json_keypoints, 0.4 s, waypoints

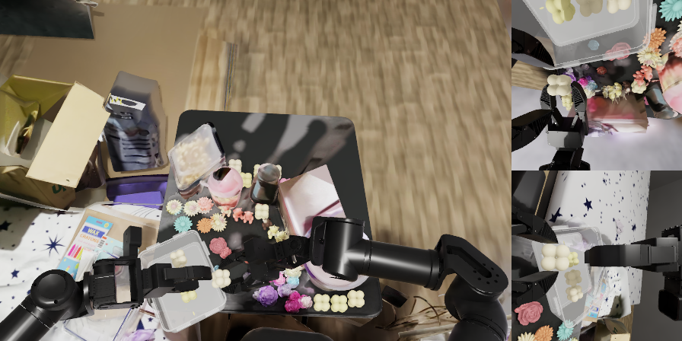R 308 126 123, -21 78 -59, 97 25 -1, 45. L 295 174 164, 22 -79 -57, 15 -55 82, 65. Camera 59 42 1137, 49 2 -87, 5 -100 1
{"right": {"points": [332.8, 31.6, 193.6, 276.6, 117.7, 123.7, 339.2, 133.8, 123.1]}, "left": {"points": [267.9, 268.2, 232.6, 300.9, 150.0, 198.5, 288.2, 197.3, 128.8]}}

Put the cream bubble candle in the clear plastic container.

{"right": {"points": [322.7, 62.5, 220.9, 273.3, 150.2, 151.3, 319.9, 163.1, 151.2]}, "left": {"points": [268.0, 268.3, 232.8, 301.0, 150.0, 198.9, 288.3, 197.4, 129.0]}}
